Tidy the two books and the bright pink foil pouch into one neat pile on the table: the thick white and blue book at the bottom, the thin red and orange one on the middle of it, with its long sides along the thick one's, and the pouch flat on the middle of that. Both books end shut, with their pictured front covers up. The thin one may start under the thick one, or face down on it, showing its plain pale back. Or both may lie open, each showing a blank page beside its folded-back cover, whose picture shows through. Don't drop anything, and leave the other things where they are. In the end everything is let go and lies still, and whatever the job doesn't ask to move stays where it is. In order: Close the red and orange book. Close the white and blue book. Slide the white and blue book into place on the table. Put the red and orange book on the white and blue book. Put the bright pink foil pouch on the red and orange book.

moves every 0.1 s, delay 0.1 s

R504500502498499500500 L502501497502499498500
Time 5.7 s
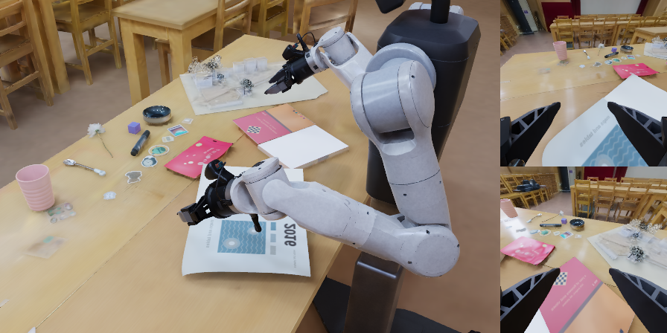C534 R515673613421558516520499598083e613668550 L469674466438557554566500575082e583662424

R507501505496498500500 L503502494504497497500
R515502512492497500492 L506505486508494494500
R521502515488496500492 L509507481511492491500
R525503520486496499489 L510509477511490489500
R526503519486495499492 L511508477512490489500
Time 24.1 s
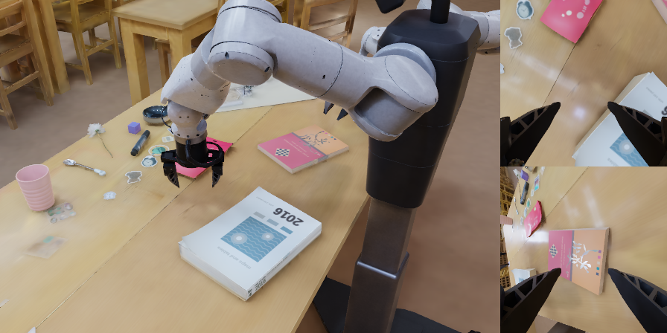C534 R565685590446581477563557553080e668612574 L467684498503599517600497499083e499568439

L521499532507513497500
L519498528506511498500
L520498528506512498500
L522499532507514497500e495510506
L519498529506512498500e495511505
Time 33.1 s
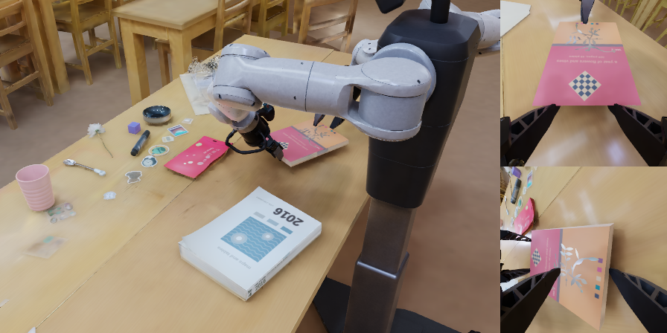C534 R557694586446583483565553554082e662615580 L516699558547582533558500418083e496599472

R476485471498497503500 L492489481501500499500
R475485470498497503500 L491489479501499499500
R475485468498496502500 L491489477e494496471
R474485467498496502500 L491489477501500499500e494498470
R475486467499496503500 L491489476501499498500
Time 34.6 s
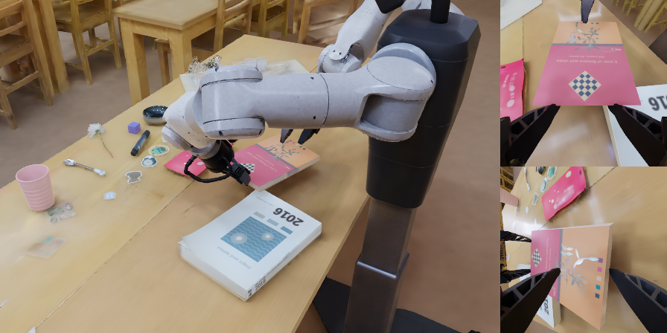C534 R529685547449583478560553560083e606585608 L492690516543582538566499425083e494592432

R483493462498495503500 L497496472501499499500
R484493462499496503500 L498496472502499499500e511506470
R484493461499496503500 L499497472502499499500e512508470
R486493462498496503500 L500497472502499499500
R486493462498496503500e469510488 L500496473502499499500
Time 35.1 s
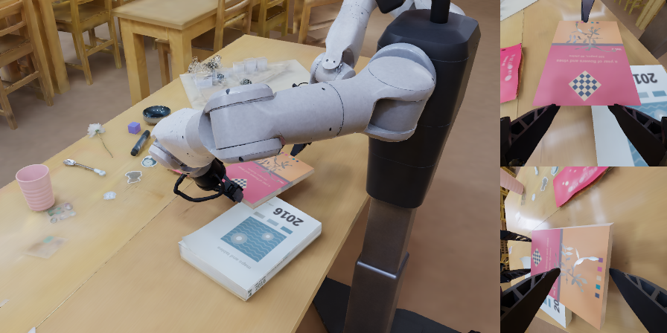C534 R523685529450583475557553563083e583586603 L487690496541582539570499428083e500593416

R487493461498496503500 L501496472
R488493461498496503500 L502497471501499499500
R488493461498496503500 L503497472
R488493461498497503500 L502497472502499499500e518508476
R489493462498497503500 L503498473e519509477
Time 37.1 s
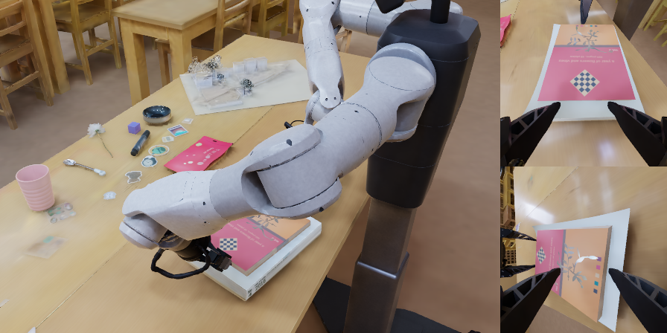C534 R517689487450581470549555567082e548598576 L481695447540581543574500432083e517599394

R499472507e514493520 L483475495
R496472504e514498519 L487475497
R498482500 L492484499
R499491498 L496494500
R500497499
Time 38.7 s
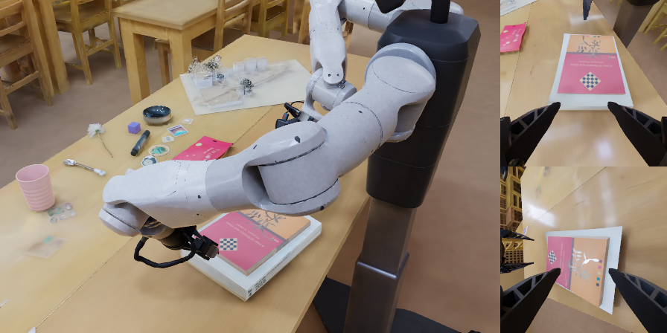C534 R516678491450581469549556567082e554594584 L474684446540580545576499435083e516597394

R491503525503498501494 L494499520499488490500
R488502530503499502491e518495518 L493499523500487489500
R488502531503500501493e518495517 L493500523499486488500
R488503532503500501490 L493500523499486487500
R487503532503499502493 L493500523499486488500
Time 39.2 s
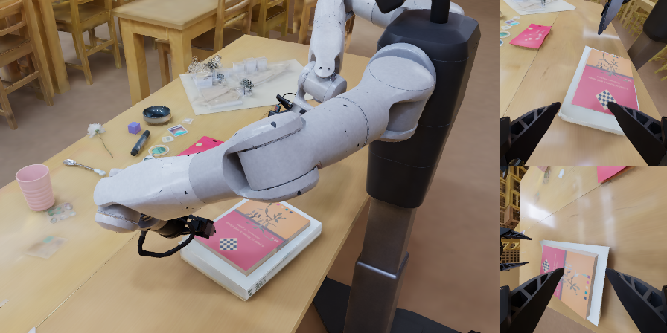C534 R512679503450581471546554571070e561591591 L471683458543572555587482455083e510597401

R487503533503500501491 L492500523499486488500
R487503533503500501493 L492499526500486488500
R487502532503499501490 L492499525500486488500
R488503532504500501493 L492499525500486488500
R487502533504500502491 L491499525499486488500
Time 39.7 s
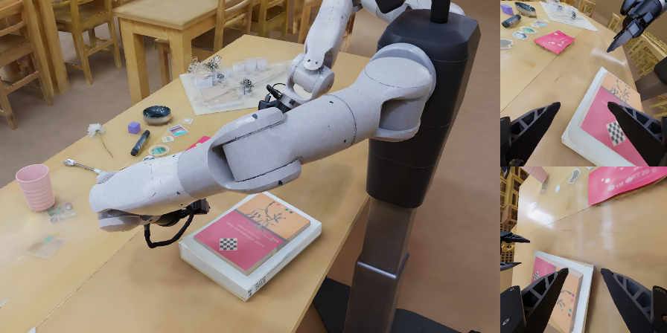C534 R506680519449582473543551574055e569587597 L467682471542562566590461479083e504599408

R488503532503499501493 L492499525499486488500
R487503533503500501490e510489504 L492499525500486488500
R487502533503500502493e509489503 L492500525500486488500
R488502533503499501491 L492499525499486488500
R488503533503499501493 L493499525500486488500
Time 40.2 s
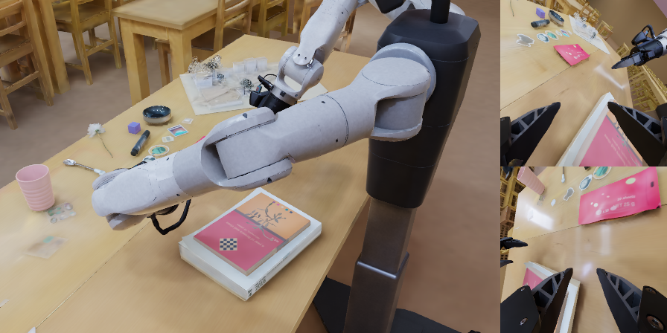C534 R500681534448582476540549578041e575583599 L462680484536553577581441503083e501602412

R487503533504500502490 L494499526500486488500
R488503533504500501493 L495500526500486488500
R488502532503499501491 L494498527500487488500
R488502533503500501494 L495499527500487488500
R488503534503500501490 L495498528500487488500
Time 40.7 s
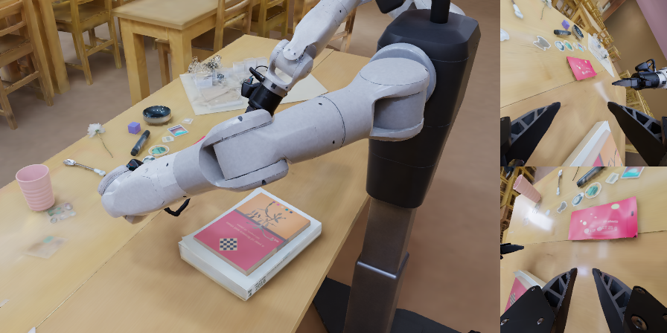C534 R494681549446582478537546581027e579582601 L457679498524547585562425524083e500604415

R488502533503499502493e501494499 L496499526500487487500
R488502534503500501490e499493498 L495499527500486488500e501509501
R489503533504499501493 L495500526500486488500e501510500
R488503533504499501492 L496498526500487487500
R489503533503500501495 L495499526500487488500
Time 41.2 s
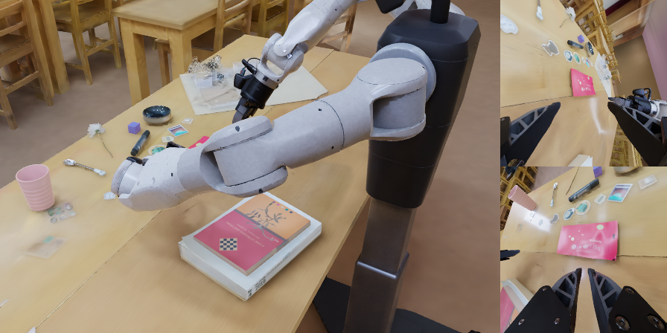C534 R488682565445581481534543584012e580581601 L452678511510543590534414537083e500607416

R489504533503500501500 L496498528500487488500
R490507532503499501500 L496500527500487488500
R490512529503500500493 L495501529500488489500
R491517527502500500493 L495504528500488489500
R494517522 L495510526500492493500
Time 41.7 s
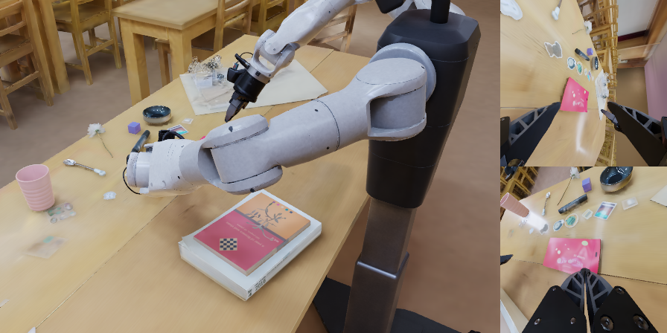C534 R482684579443581483531540586000e579583601 L448678525496542591504409542083e499609420

R497516518e488503495 L497515522500497497500
R497513512e487500493 L495515517500498498500e498517516
R497510512 L494511513e500516511
R498507509 L498508507
R500506505 L499507506
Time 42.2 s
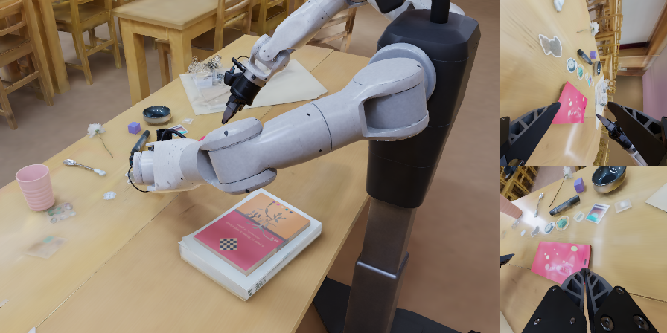C534 R480690586443580483531540586000e574585599 L446683534493542591496409542083e497615428

R500506504 L498507506
R500506505e492497495 L500507507
R500505504e491495494 L499506505
R500503506 L500506505
R499502505 L500505505
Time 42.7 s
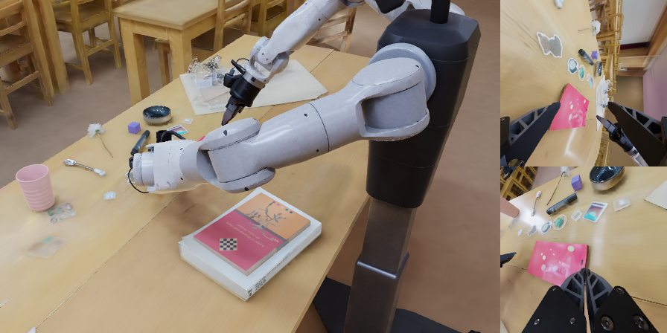C534 R480692587443581483531540586000e572585598 L445686537492542590496409542083e496617431

R499503504 L500505504e502509502
R500504503 L500505504e502509502
R500503502e494496495 L501504502
R500502502e493495494 L501502502
R500501504 L501501502
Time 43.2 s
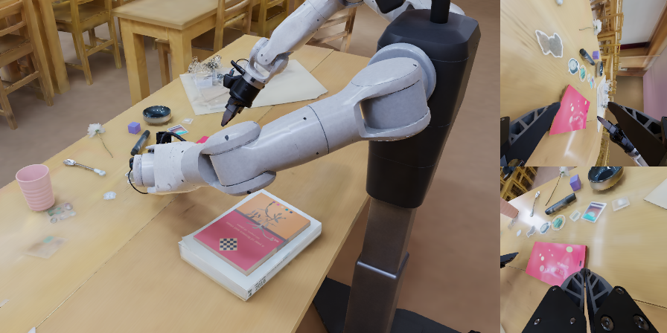C534 R480693588443581483531540586000e570584597 L444687538492542590496409542083e497619433

R500501504 L501501502
R500501502 L502501501
L502501501
L502502501
L501502501
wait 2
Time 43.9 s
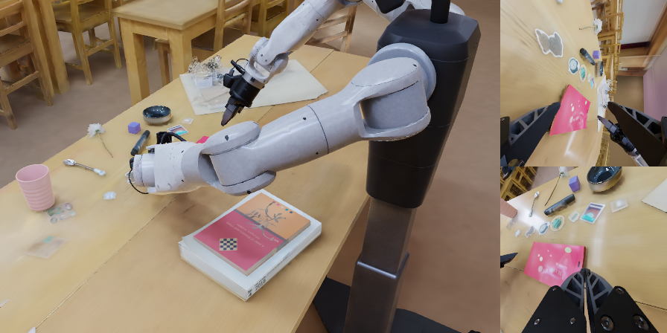C534 R480693589443581484531539586000e569584596 L444688539493542590496409542083e497620433

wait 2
R499505499 L501504502
R498511498 L502508504
R498520495 L504515506
R496526493499501500500 L504520507
R497523493 L504520506
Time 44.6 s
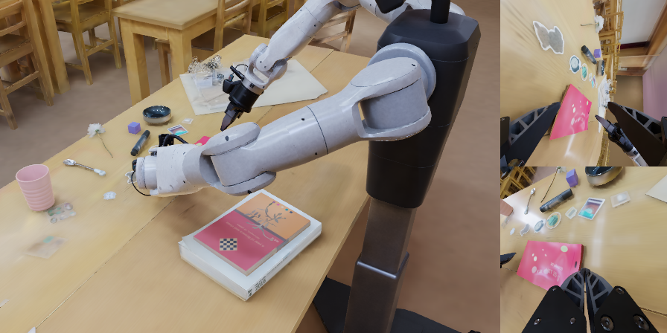C534 R479699588443581484532539586000e567587595 L445691541493542591496409541083e497622436

R497517494e486508490 L503516504
R497510496e487502490 L503510506
R500507499 L506507509
R501503500 L510505513
R500501499 L513505515
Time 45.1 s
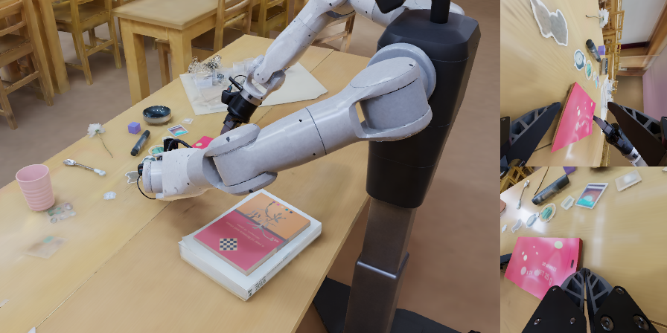C534 R478706586443581484532540586000e562591592 L447696545492541591496409541082e498625440

L516505517e503508503
Re495497495 L516505517e504509503
Re494496495 L516504517
R501500500 L518504517
R502499502 L512504509499500499477
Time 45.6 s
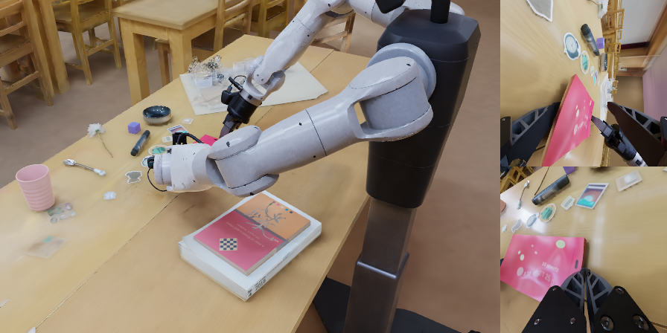C534 R478706586443581484532540586000e561591591 L452696554492541591497409541081e498627442

R502498503 L509503504499500499477
R503496504 L505499501500500499461
R503495504 L501497498500500499472
R504492507 L499496497500500500469
R504489508 L500495497500500500481
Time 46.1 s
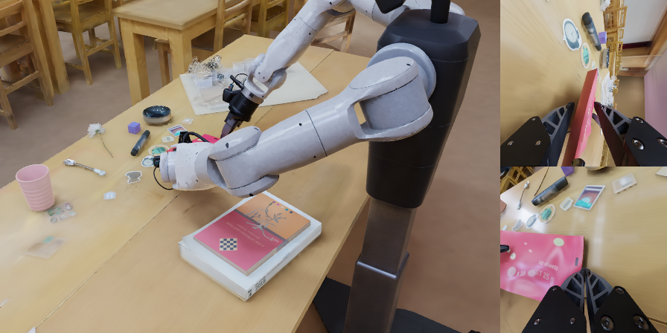C534 R479705588443581484532540586000e562589592 L455697555492542590495409542030e499628442

R505485510 L500495498500500500483
R506483511 L500496497500500500489
R506481512 L500492497499500500490
R506479512 L500488496499500500493
R507474512 L500477498500500500489
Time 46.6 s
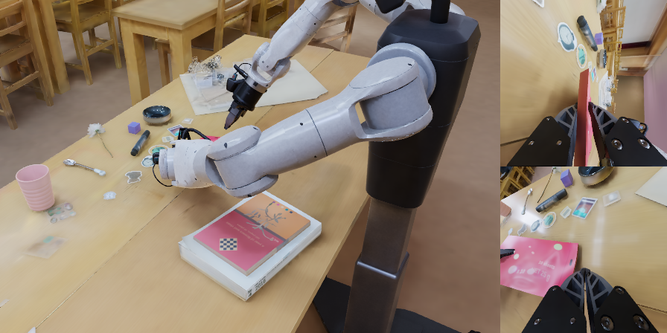C534 R482697593444581484532540586000e567583594 L455693554492542590496409542011e498626439

R507470513 L501470498500500500491
R507467514 L500460500500500500492e500492483
R507467514 L501457502500500500493e502494484
R506471512 L502463502501500500493
R505476510 L502470501
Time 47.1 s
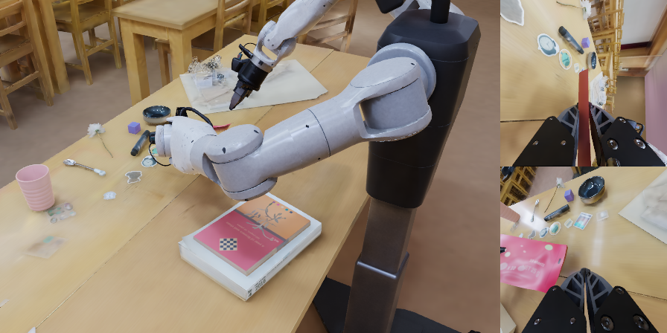C534 R486682599444581484532540586000e574574596 L455676553492543590495410543008e498621432

R503485506 L501481500
R501492503 L500490501
R501497501 L501497500e502505499
Le502505499
hold
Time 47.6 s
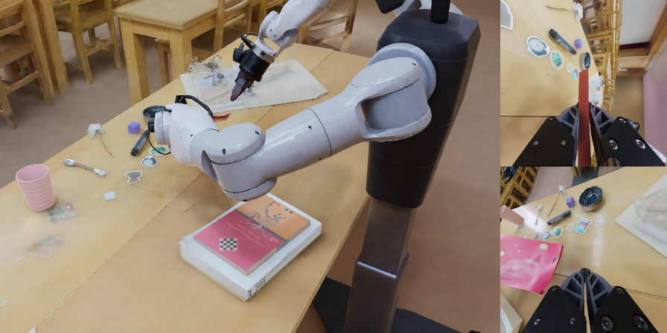C534 R487677601443581484532540586000e577570596 L455669554492543590496410542008e498620430

hold
hold
hold
hold
hold
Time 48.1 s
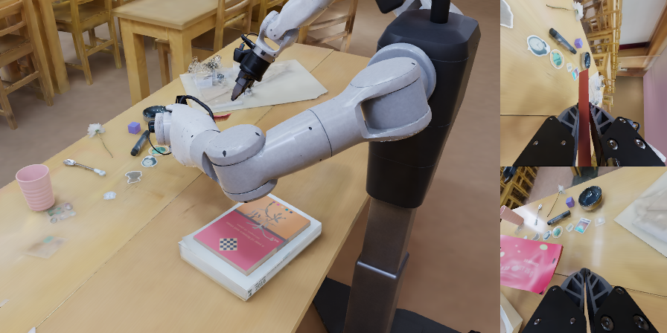C534 R487677601443581484532540586000e577570596 L455670553492543590495410542008e498620429

R499500500500500500514 L503500492
R499499500500500500506 L506500484
R499499501500500500505 L510501475500502500493
R499498501 L514500471501503500493
R499498501 L513501469
R499498500500500500505 L514502470500503500493e514500473
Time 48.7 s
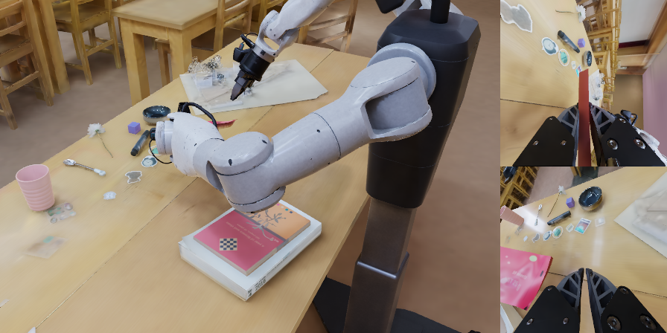C534 R487677601443581484532540586006e577570596 L459669542493542591496409542008e501618419

R499498500500500500505 L515501469501504500493e515500474
R499498501 L514500468501503499493
R499498501 L510500479
R498498500501500500505 L510500480500503500493
R498498500501500500505 L513500472501504500493
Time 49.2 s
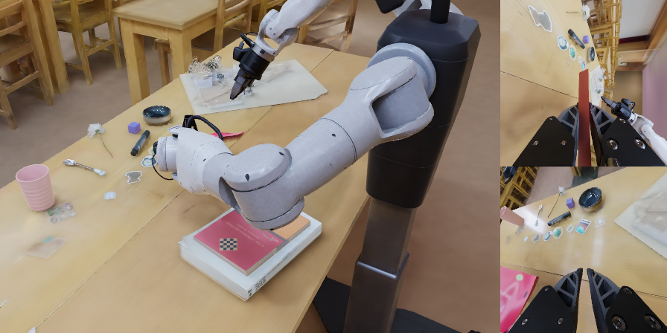C534 R487676601443581484532540586012e577570596 L465669527499541591498409541008e508616407

R499498500 L512501466501503500493
L510502479
R499498500500500500506 L510501479500502500493
R499498500500500500506 L513500472500503500493
R499498500 L513502465500503500493
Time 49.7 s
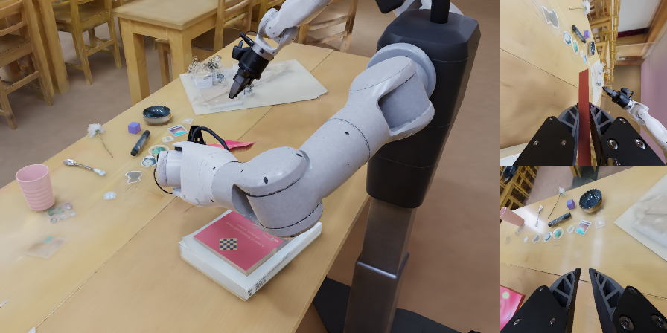C534 R486675601443581484532539586018e577569596 L471669513503540592501408540008e514612399

L510502479
R499498500500500500505 L509502479500502499493
R499498501500500500505 L513500472501503499493
R498498501 L513502465500503500493
R499498500 L510502478
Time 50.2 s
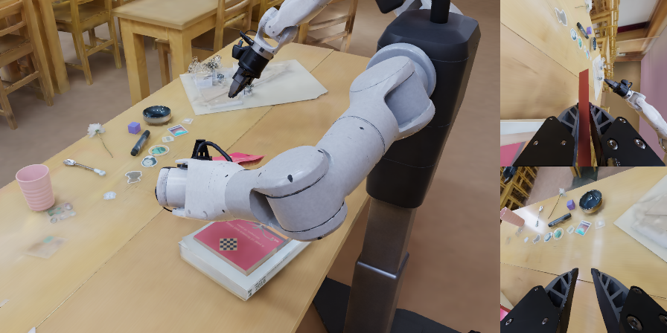C534 R486675602443581485532539586024e577569596 L476669498508539592503408539008e521607391

R499498500500500500506 L509501479500502499493
R499498500500500500506 L513500472501503499493
L512502466500503500493
L508502477
R499498500500500500505 L507502477500501499493
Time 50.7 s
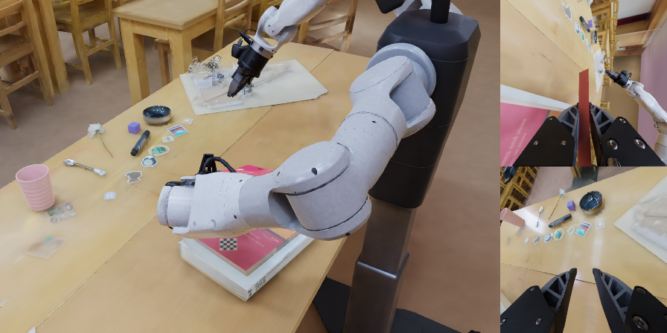C534 R486674602443581485532539586029e577569595 L482669485513539591505408539008e527602387

R499498500500500500505 L512502471501503499493
R498498501 L511504465500502500493
L506502479
R499499500499500500506 L507507480500501500493
R500498500499500500506 L511512474501502500493
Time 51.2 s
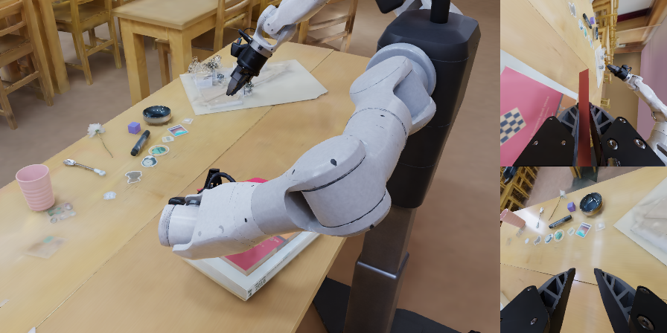C534 R485673602443581485532539586035e577568595 L487670472516538591507407537008e531598384

L505512478
R499499500500500500506 L502513488499500499514
R499498500500500500506 L503516490
R499497500500500500508 L503517492500500500515
R499497501500500500506 L501513496500499500506
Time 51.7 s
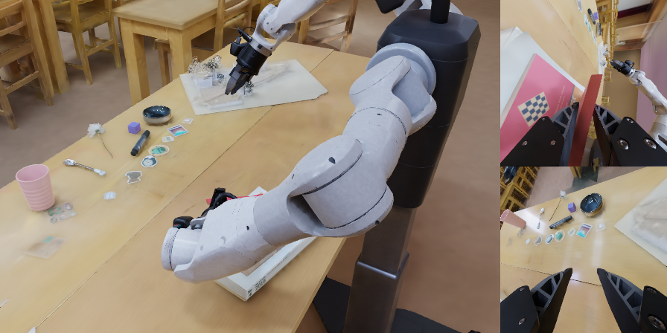C534 R485672602443581484532539586045e577568595 L490676464518538591507407537021e531598384

R499498501500500500508 L500510499500500500524
R498498500500500500506 L500509499500500500521
R498497500500500500508 L500508500500500500532
R498497501500500500506 L500509499500500500522
R499497501500500500508 L499508499500500500525
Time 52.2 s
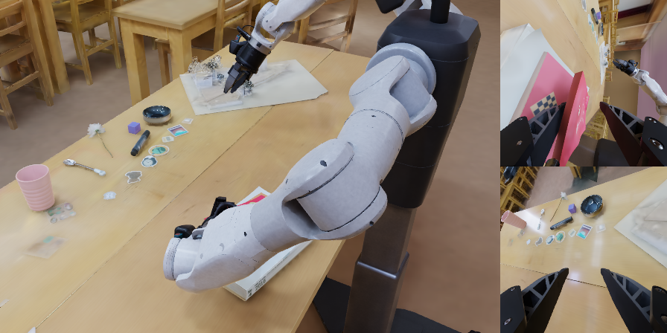C534 R484671602443581484533539586057e577568595 L490681463518537591507407537060e530600385

R499497500500500500506 L500507499499500499515
R499497500500500500508 L495504495500500500510
R498497501500500500506 L491503491
R498497501500500500508 L484502484
R498497500500500500506 L480500480
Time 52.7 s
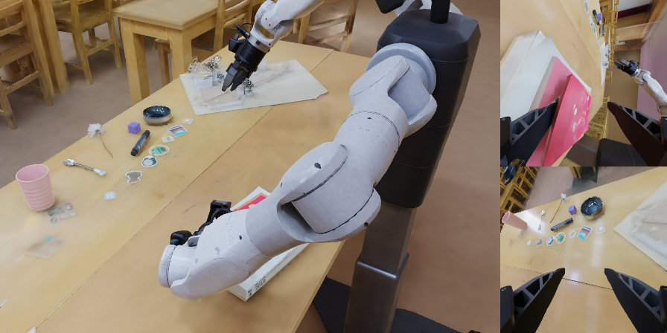C534 R483670603444581485533539586069e577567595 L488683461519537591507407536082e528602386

R499498500500500500508 L477490479
R499498501500500500506 L479482482
L485485488
R499498500500500500505 L490486492
L493484494
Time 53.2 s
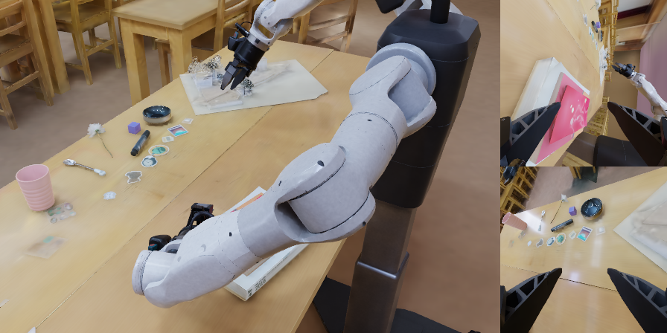C534 R483669603444581485533539586078e577567594 L479677453518537591506407537082e527603387

L493483494
L495488496
R500499500 L496490497
L497492497
L497493497
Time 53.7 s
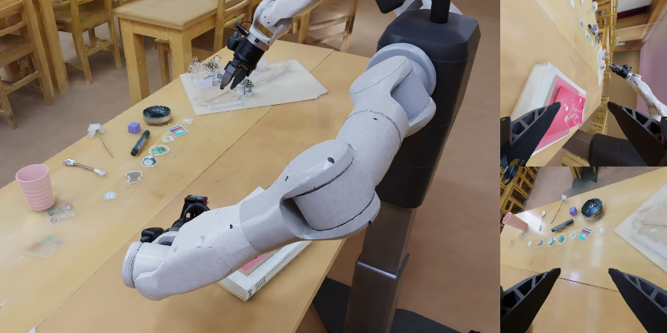C534 R483668603444581485533539586081e577567594 L477671450518537591507407537082e528601386

L497494498
L497495498
R500500500 L497495498
L497495498
R499500500 L498496498
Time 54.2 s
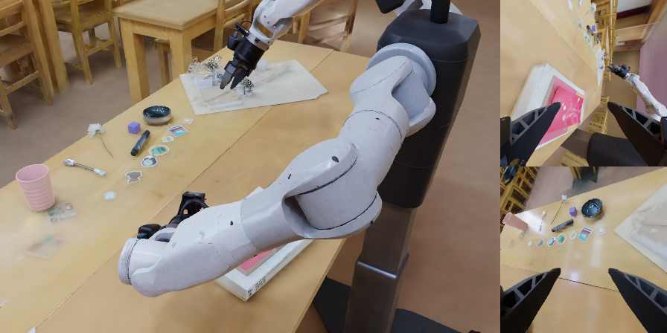C534 R483668603444581485533539586081e577567594 L476668450518537591507407537082e529600385

R499500500 L499498499
R500500500
hold
hold
hold
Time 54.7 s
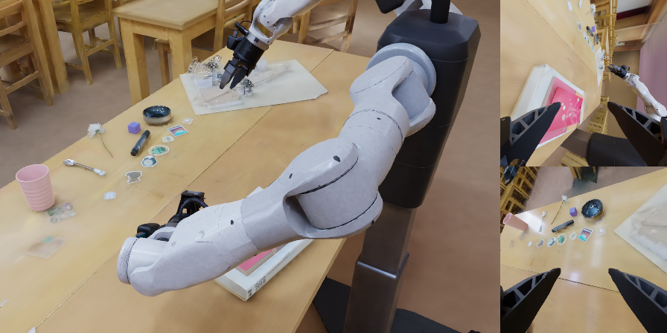C534 R482668603444581485533539586081e577567594 L476667449518537591507407537082e529600385

hold
hold
hold
hold
hold
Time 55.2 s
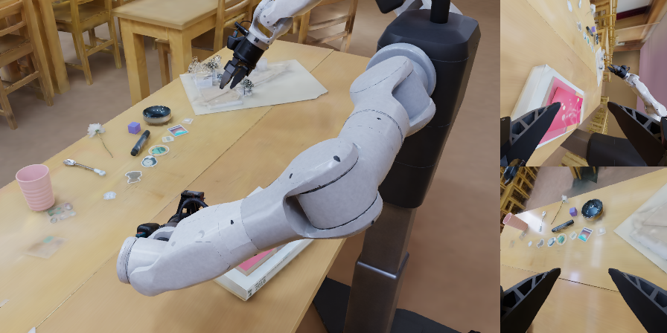C534 R482668603444581485533539586081e577567594 L476667449518537591507407537082e529600385

hold
hold
hold
hold
hold
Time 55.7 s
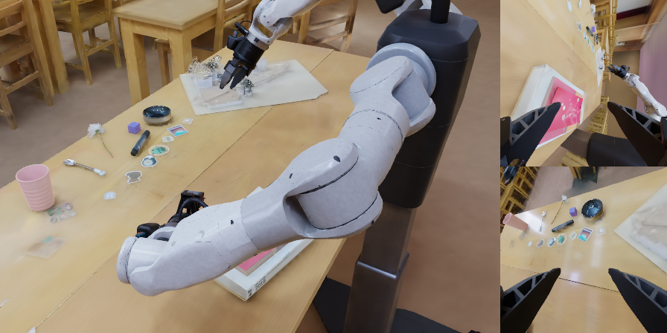C534 R483668603444581485533539586081e577567594 L476667449518537591507407537082e529600385

done
